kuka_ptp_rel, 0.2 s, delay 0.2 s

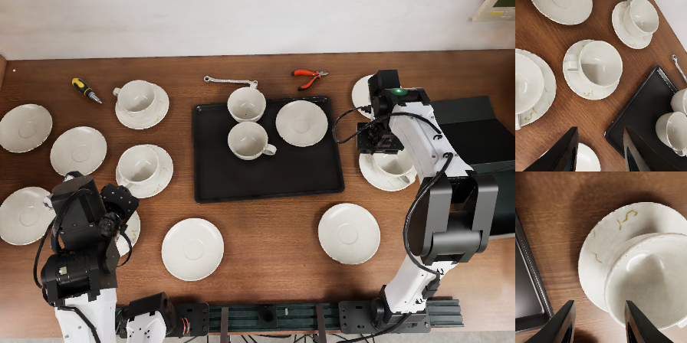R joints 1 113 88 -62 7 7, 391 -262 103, 7 -14 -99, -10 -99 13, 36. L joints 13 48 52 -53 0 -42, 237 308 240, 64 16 -75, 66 -61 43, 35. Camera 31 24 920, 35 1 -94, -2 -100 -1

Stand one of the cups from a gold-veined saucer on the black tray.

R: PTP_REL {A1 -0.02, A2 -0.05, A3 -0.07, A4 0.12, A5 0.00, A6 -0.05}
R: GRIP(36.4)
L: GRIP(35.8)
